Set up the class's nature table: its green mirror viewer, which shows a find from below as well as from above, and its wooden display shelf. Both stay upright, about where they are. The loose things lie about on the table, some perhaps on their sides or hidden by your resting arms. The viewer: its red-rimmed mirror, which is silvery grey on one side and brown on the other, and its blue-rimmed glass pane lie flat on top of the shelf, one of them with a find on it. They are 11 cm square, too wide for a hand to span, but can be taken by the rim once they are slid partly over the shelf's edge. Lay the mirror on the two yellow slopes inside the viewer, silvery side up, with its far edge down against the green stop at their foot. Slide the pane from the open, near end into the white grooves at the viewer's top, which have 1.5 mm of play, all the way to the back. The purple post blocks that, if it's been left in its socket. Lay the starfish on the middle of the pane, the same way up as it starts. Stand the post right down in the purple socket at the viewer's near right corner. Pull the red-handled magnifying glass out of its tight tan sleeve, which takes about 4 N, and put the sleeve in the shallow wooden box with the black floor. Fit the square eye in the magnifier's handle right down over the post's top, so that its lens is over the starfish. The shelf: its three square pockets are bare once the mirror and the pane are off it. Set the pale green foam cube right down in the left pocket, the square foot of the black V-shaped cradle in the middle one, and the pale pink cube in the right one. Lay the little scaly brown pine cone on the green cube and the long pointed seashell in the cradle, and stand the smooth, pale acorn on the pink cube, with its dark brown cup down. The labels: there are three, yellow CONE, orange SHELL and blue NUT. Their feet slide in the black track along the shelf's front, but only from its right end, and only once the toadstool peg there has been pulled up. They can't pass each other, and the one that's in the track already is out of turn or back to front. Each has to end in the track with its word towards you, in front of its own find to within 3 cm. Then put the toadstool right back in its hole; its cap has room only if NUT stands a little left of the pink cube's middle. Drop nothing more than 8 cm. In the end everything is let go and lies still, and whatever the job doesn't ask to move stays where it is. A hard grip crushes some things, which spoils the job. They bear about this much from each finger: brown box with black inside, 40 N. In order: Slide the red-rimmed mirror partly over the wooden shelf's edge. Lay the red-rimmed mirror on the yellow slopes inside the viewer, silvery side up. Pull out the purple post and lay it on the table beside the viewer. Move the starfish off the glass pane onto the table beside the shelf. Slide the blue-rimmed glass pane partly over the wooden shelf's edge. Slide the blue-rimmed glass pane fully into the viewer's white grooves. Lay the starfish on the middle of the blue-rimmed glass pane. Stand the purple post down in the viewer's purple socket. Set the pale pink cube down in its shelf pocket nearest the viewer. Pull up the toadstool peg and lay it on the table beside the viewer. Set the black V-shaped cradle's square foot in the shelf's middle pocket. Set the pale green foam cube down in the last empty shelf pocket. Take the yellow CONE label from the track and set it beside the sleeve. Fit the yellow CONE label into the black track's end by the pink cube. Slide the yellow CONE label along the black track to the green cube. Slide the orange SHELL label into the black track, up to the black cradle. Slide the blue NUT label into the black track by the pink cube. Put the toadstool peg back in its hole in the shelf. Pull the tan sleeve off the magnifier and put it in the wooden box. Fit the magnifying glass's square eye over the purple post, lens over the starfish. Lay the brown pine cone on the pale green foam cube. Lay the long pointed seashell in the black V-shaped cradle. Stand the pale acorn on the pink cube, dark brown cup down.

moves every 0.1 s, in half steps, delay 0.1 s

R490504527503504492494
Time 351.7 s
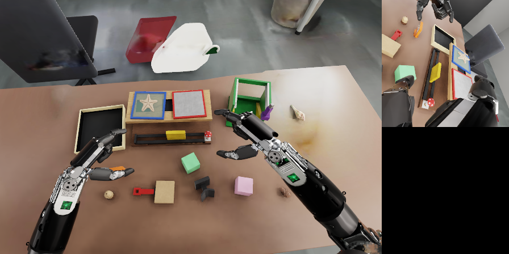C562 R520618308412540525493436576096e596626241 L455629299587532538484447583097e408641215

R480508553505510484494
R466510582508514474487
R459514601508516468490
R454512615511518465484
R451514621511520463488
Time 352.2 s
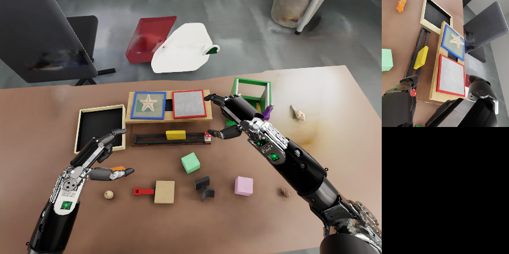C562 R513622327426556538488434574079e588624256 L455629299587532538484447583097e408641215

R449514625513520463484
R449516625513520463489
R451514623511520463484
R451514623511520463489
R456516609508518467487
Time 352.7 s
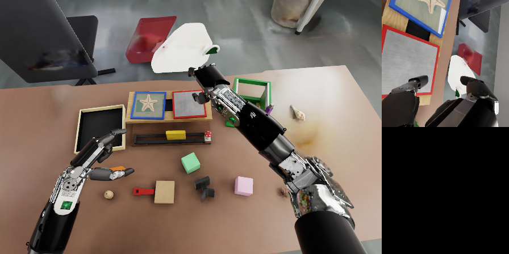C562 R501627359457571556478432570051e565614278 L455629299587532538484447583097e408641215

R461518594508516470492
R478526555505510482500
R490534521501504492500
R501524508
R498506502
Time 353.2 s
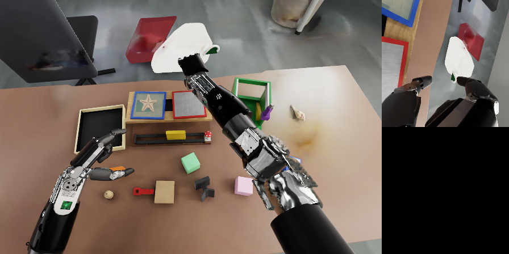C562 R495633375475575562473433569040e541604285 L455629299587532538484447583097e408641215

hold
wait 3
R500500498
R500502496
R502506494
R502506494
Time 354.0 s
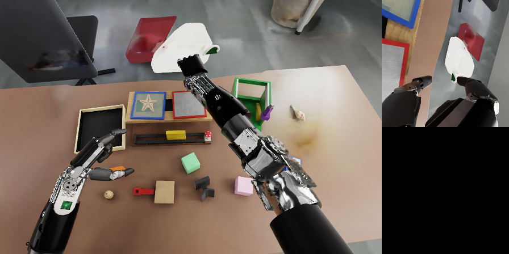C562 R494634374475574562473433569040e541604285 L455629299587532538484447583097e408641215

R502506494
R502504494
R503504492
R501504492
R500504494
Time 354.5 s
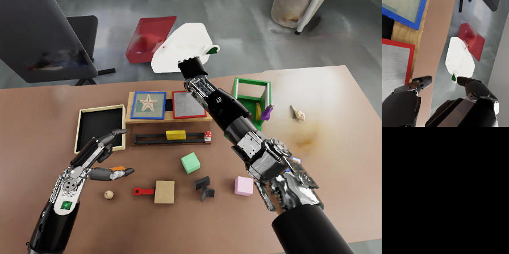C562 R494635373475574562473433569040e543606285 L455629299587532538484447583097e408641215

R502502494
R503502492
R503502492
R503504492
R503504490
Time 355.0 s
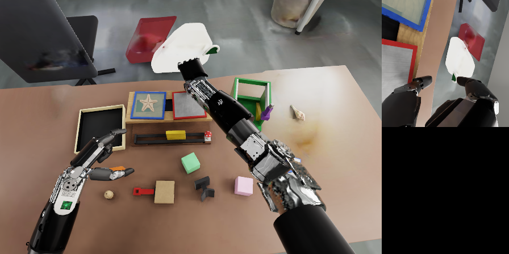C562 R494634371475574562473433569040e545607284 L455629299587532538484447583097e408641215

R503506490
R503506492
R503506490
R503506490
R500500500
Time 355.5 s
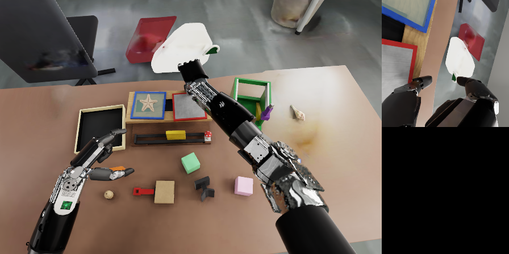C562 R495634370475574563473433569040e548609284 L455629299587532538484447583097e408641215

R500500500
hold
hold
hold
hold
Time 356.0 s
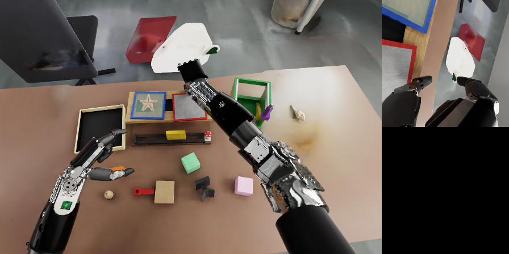C562 R495634370475574562473433569040e548609284 L455629299587532538484447583097e408641215

hold
hold
hold
R500502500
R500504500
R500504498
R500506498
R498506498
R500500500
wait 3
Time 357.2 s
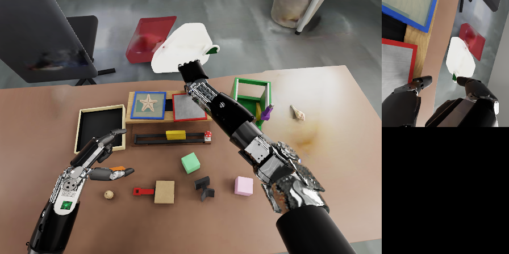C562 R495634369475574562473433569040e548609284 L455629299587532538484447583097e408641215

R500500496
R500500494
R501500492
R501502492
R500502494
R500502494
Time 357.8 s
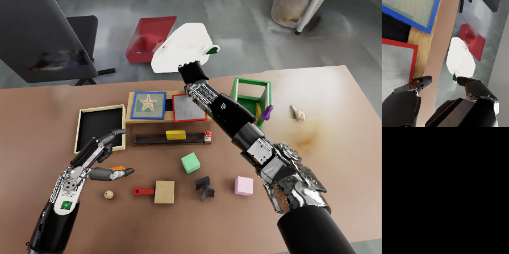C562 R495634368475574562473433569040e550610283 L455629299587532538484447583097e408641215

R501502492
R501502492
R501502492
R500502494
R502502494
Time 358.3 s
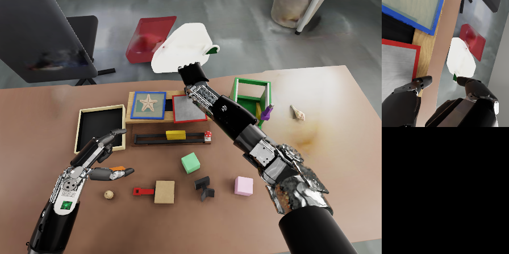C562 R495634366475574562473433569040e552611283 L455629299587532538484447583097e408641215

R503502492
R503502490
R501502492
R500504494
R500504494
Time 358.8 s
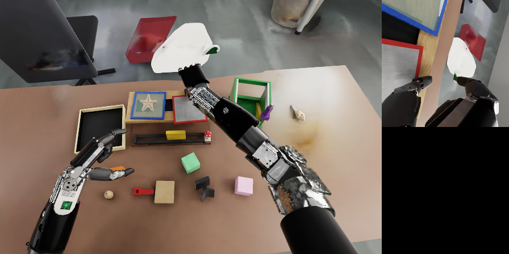C562 R495634365475574562473433569040e553612282 L455629299587532538484447583097e408641215

R501504492
R501504490
R501504490
R502504494
R502504494
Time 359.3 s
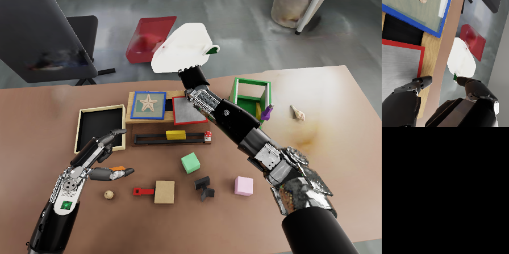C562 R495634363475574562473433569040e555612282 L455629299587532538484447583097e408641215

R503504492
R501504490
R501504490
R500504494
R502504496
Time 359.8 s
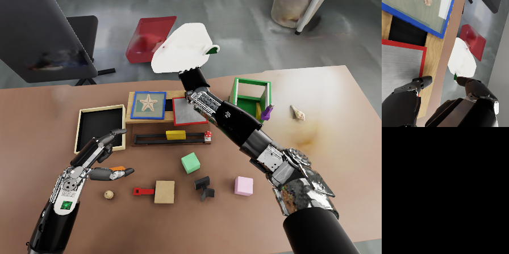C562 R495634361475574562473433569040e556613281 L455629299587532538484447583097e408641215

R502504498
R500504498
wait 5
R499498510
R499492520
R498496532
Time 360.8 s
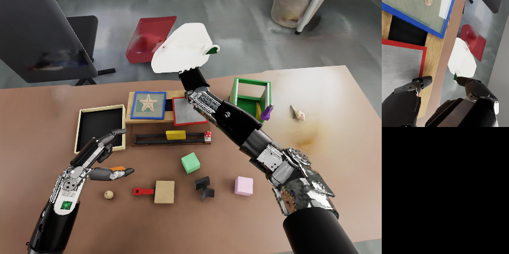C562 R495634362476575562473433569040e556613282 L455629299587532538484447583097e408641215

R495498538
R496504522
R498508506
R499502488
R502498474
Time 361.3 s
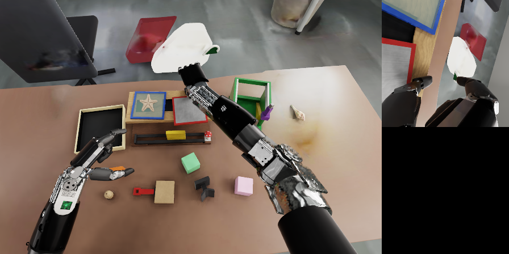C562 R495635367476575562473433569040e551611283 L455629299587532538484447583097e408641215

R502500470
R502500472
R501500484
R500500494
hold
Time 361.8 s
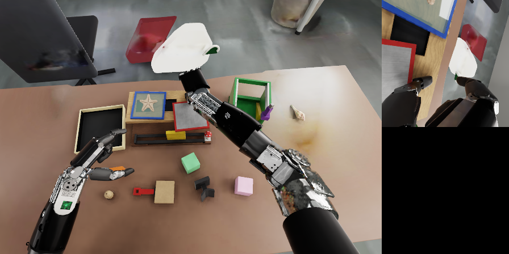C562 R495635361475575562473433569040e556613281 L455629299587532538484447583097e408641215

hold
hold
R500480494504500502500
R499460488508500503500
R501458452520502507492
R504470418529502510492
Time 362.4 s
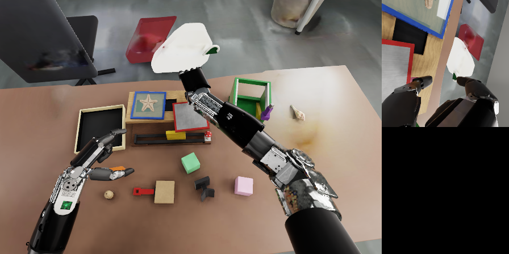C562 R496631358475571566475430567038e560614280 L455629299587532538484447583097e408641215

R503488398527500510493
R503488396525500510500
R503496394521498510500e540550445
R503502396518498507500e532552440
R503510398515504509500
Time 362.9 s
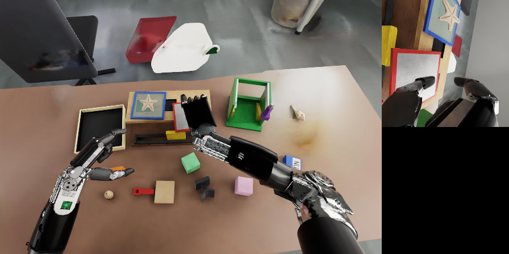C562 R497628333471552580481415549030e572625268 L455629299587532538484447583097e408641215

R503512400516506507500
R499538430512522507500
R498556466512538507500
R496556504506536504500
R496546530502528502500e417536450
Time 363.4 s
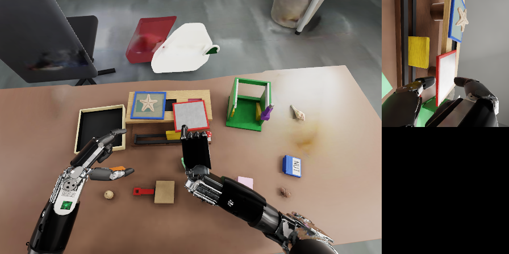C562 R497636316485540591493408539030e565643247 L455629299587532538484447583097e408641215

R497522540502516500500e437518478
R495512538
R498498524
R499496510
R500496504
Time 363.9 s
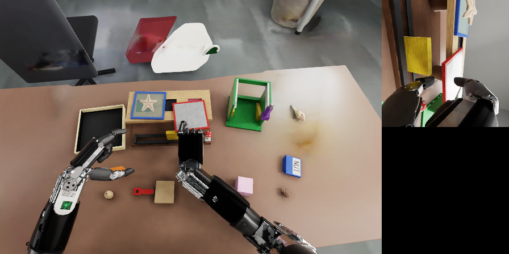C562 R496642322494539592497408539030e554647242 L455629299587532538484447583097e408641215

R500496504
R500496504
R500496504
R500496502
hold
Re494502494
R502500504500500502492
R504504506500500502492
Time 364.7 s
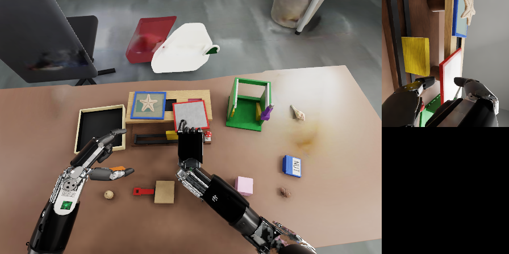C562 R496641323493539592497408539028e553647242 L455629299587532538484447583097e408641215

R501506508500500500484
R499506508500500498487e473508478
R500502504500500500490e473508478
R502506500
R502504500
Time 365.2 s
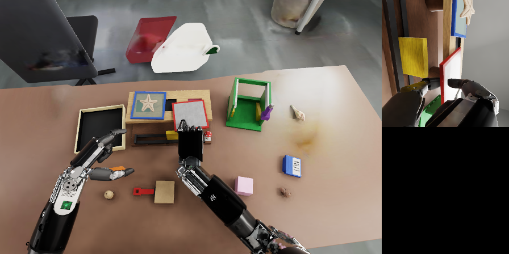C562 R496641325493538592498408538007e550648240 L455629299587532538484447583097e408641215

R502504500
R502504500
R502504500
R502504500
R502504500
hold
R501480488
R502458478
R500434476
R500426478e472506476
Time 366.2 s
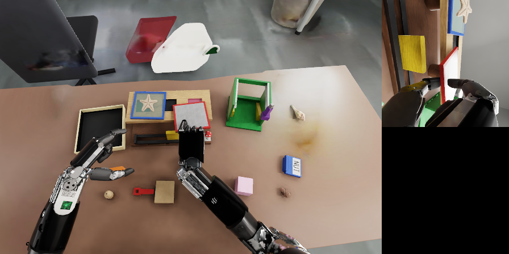C562 R497637322494540591498409540006e551648238 L455629299587532538484447583097e408641215

R534436466507506486498e485510457
R573452455506518476498
R600462449508524472498
R610466444510524473498
R616494448505528488498
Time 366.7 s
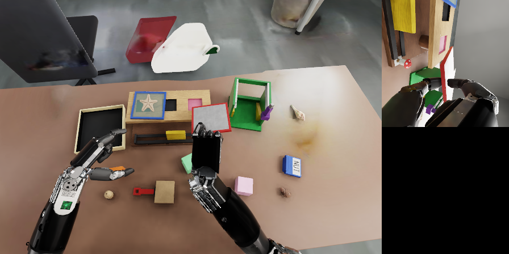C562 R513625312513536592486408538006e554650228 L455629299587532538484447583097e408641215

R617516456502532504498
R596544481499528518498e505494426
R570564501496522530498e482498445
R545558509494516528498
R530540508497512520498
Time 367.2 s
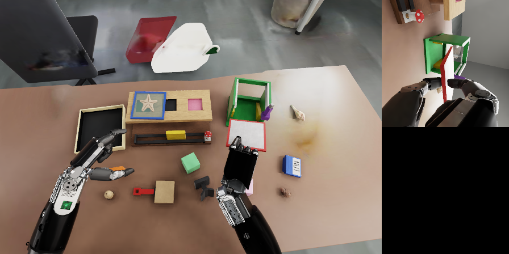C562 R536635306530541586506409542006e559648212 L455629299587532538484447583097e408641215

R512516505501506510498e477502488
Re477502490
R500494500
R500492502
R500492502
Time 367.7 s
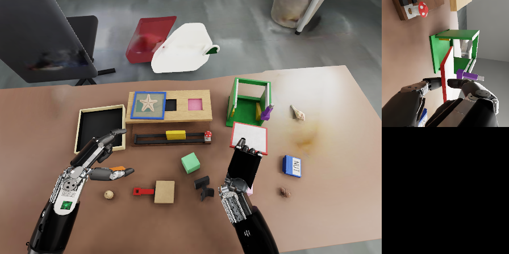C562 R539639307530545584514410542006e556649210 L455629299587532538484447583097e408641215

R498492502
R500496500
R500498500
hold
hold
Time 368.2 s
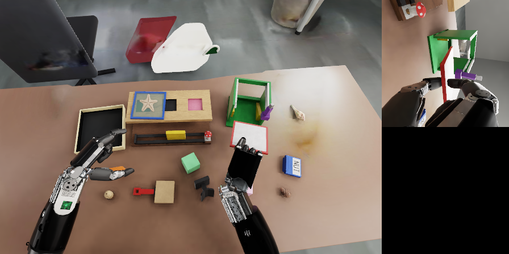C562 R539639307530543585513410541006e556649210 L455629299587532538484447583097e408641215

hold
R503506516496500504498
R504512532493502508498
R505514538493504508498e456508525
R505514538493504508498e448506522
R505514536495502508498
R504510534498500504498
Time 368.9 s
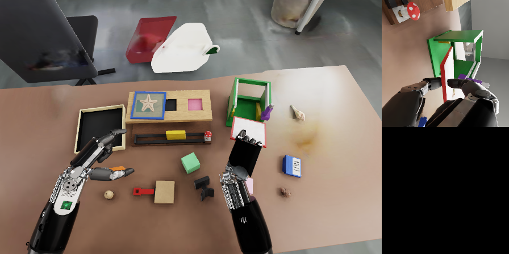C562 R540641315529550582520413546006e549650215 L455629299587532538484447583097e408641215

R502508528e479502521
R498506524e473500514
R501506516498494502498
R505502510498488500498
R511500509496486500498
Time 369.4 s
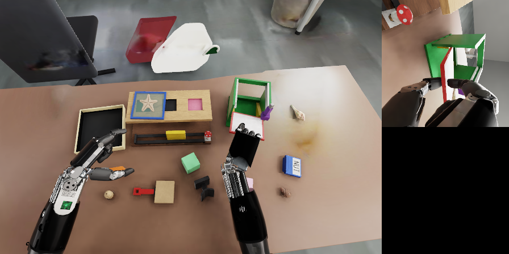C562 R541643321525551582520414547006e547650220 L455629299587532538484447583097e408641215

R513502511494486502498
R507502509496494500498
R502498504
hold
hold
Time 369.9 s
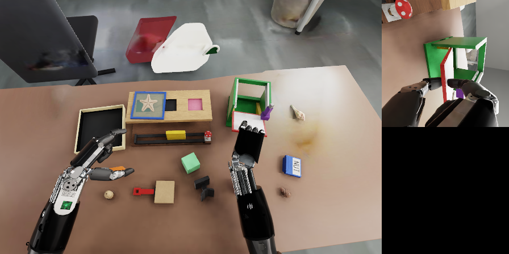C562 R543643322520553582517416551006e550650221 L455629299587532538484447583097e408641215

hold
R501502510496500502498
R505504520494500502498
R508506527494500500498
R506508526494498500498
R506510528
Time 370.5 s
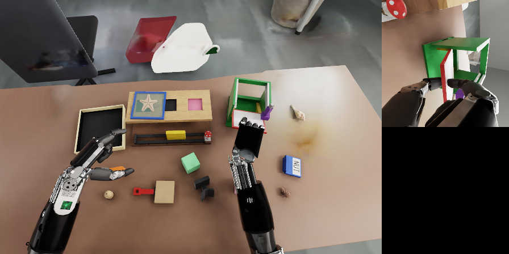C562 R543644326519557580517418554006e550650225 L455629299587532538484447583097e408641215

R508510529496500502498
R508512531
R506512530
R506516532
R508516533
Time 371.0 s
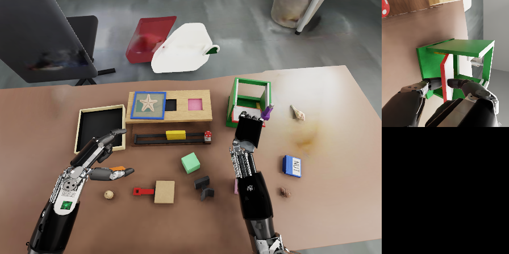C562 R545647334519559579518419556005e551649232 L455629299587532538484447583097e408641215

R508516533
R508516535
R508516533
R508516531498500500498
R506514525
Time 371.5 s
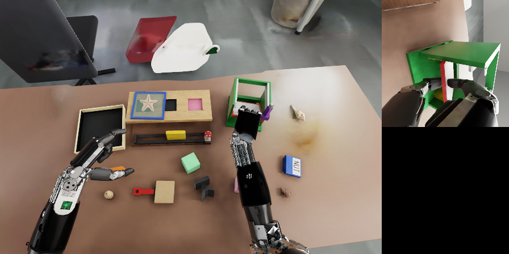C562 R546652342519559579518419556005e551648239 L455629299587532538484447583097e408641215

R505512518
R503508510
R504506504
R502506500
R502504498
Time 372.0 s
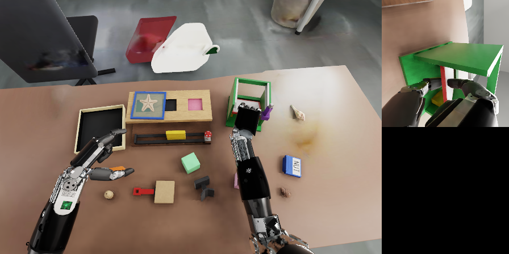C562 R547653345519559578518419557005e551647242 L455629299587532538484447583097e408641215

R502504498
R502504500
R502504500
R502504498
R502504498498500500515
R502504500498500500515
R502502500498500500509
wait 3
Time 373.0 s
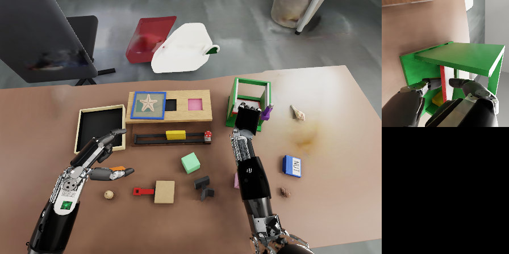C562 R547653345518560578518420557010e551647242 L455629299587532538484447583097e408641215

R499496490500502500513
R497488480500502500513
R491476463500500500508
R487464455
R487468459
R488474467
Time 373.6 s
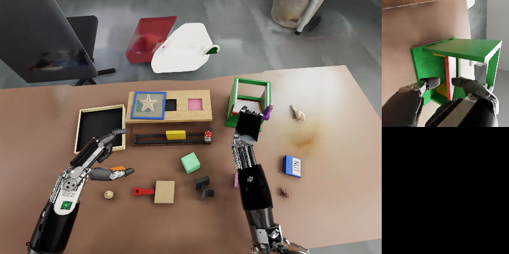C562 R546650338520561577518421558019e551649236 L455629299587532538484447583097e408641215

R491482483
R492488495
R494492500
R494492500
R496492502
R496492502
R496494502
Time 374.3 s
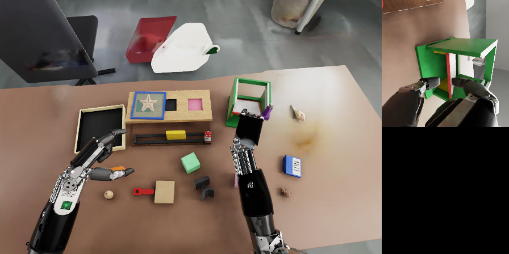C562 R546648334520561577518421558019e551649233 L455629299587532538484447583097e408641215

R496496500
hold
hold
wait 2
R507490486512490501507
R516480473524480504507
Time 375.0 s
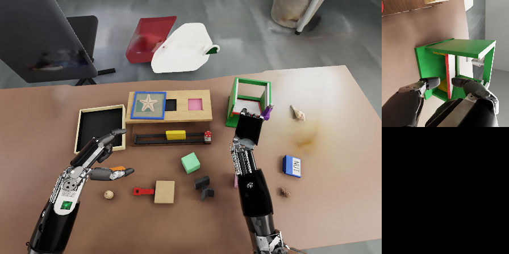C562 R545646334518559579517419556019e552649232 L455629299587532538484447583097e408641215

R531474454536470505511
R536468442544462505510
R550466441547462515510
R558462446546460523507
R567462457542462533505
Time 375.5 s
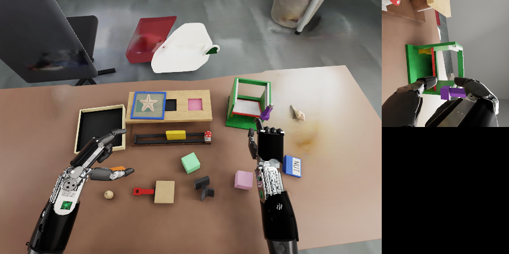C562 R552637322484524596513404526030e562649218 L455629299587532538484447583097e408641215

R571464465535464543500
R568472479521464550500
R563478490508464553500
R546486505494468558500
R533492514482474559500
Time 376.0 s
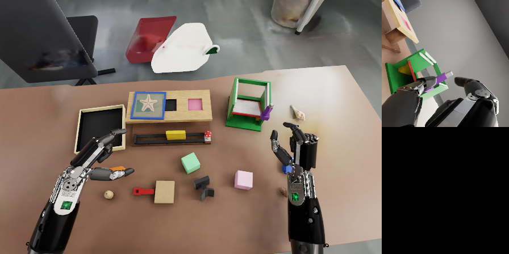C562 R568629316450487586550415516030e571646216 L455629299587532538484447583097e408641215

R515500519474482560500e511496511
R504506522470490560500e497502508
R492510524466494560500
R488508525464498560500
R486508521468498554500
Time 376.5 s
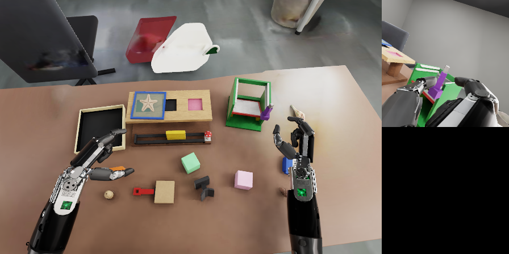C562 R570630321450481585583462540030e570646219 L455629299587532538484447583097e408641215

R489506519473498546500
R493504514480500533500
R495500510488500523500
R500500504495500512500
hold
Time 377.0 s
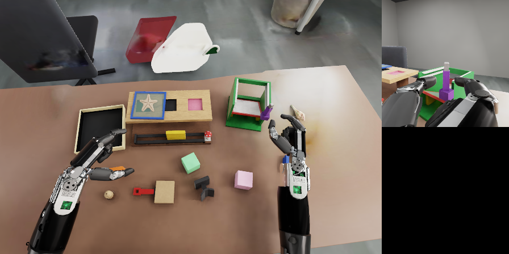C562 R568631325455482588589499545030e564648221 L455629299587532538484447583097e408641215

hold
hold
R490506523
R477510548
R475510548
R480506535
